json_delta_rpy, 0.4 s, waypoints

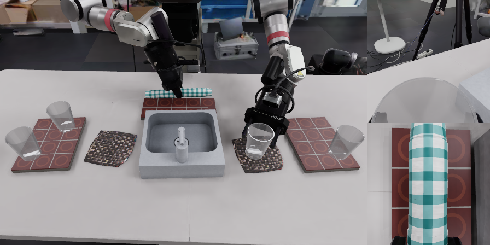R 116 0 79, 5 36 -93, 100 0 6, 32. L 357 230 104, 86 -45 -26, -47 -88 0, 66. Camera 811 32 600, -72 -1 -69, -2 100 0

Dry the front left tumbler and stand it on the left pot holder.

{"right": {"position": {"x": 1.1, "y": 0.8, "z": -25.4}, "rotation": {"roll": -3.7, "pitch": 3.1, "yaw": 0.8}, "grip": 0.00}, "left": {"position": {"x": 0.6, "y": 0.1, "z": -21.9}, "rotation": {"roll": -0.2, "pitch": 0.0, "yaw": 0.3}, "grip": 0.28}}
